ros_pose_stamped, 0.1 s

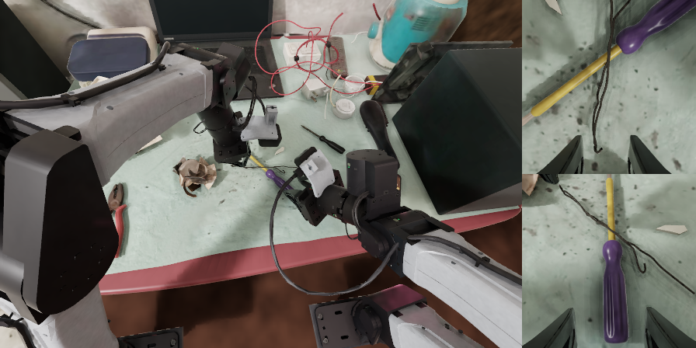R 270 -131 61, 61 44 -66, 60 -80 1, 44. L 355 -20 72, -1 -27 -96, -100 -2 1, 29. Camera 73 5 533, 45 -12 -89, -14 -99 6
right_pose: {position: {x: 0.2704, y: -0.1311, z: 0.0612}, orientation: {x: -0.863, y: -0.289, z: -0.395, w: 0.125}}
right_gripper: {position: 0.0443}
left_pose: {position: {x: 0.3547, y: -0.0195, z: 0.0719}, orientation: {x: 0.706, y: -0.694, z: 0.094, w: 0.101}}
left_gripper: {position: 0.0294}

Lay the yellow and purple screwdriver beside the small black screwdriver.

right_pose: {position: {x: 0.2669, y: -0.1284, z: 0.0577}, orientation: {x: -0.863, y: -0.291, z: -0.392, w: 0.131}}
right_gripper: {position: 0.0450}
left_pose: {position: {x: 0.3547, y: -0.0198, z: 0.0711}, orientation: {x: 0.704, y: -0.697, z: 0.093, w: 0.100}}
left_gripper: {position: 0.0291}
